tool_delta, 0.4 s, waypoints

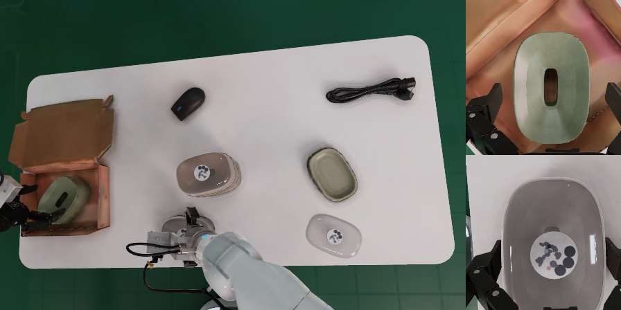R -269 875 -93, -46 89 1, 2 0 100, 97. L -624 808 5, 22 93 31, 81 0 -58, 103. Camera 894, -15 98 14, 99 16 0

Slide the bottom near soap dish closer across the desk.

R498501501500500499507 L500500500500500500501
